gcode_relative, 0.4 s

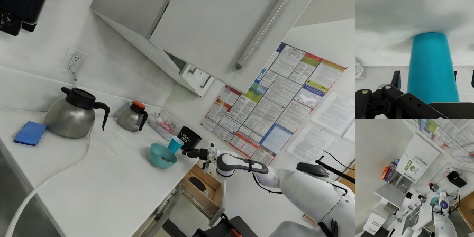R 625 -110 72, 74 48 -48, -54 84 1, 89. Camera 73 659 381, 70 -70 -15, -54 -65 53

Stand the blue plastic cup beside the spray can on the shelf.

G91 G1 X7.2 Y1.6 Z-8.7 A0.1 B0.3 C-0.1 S88.6
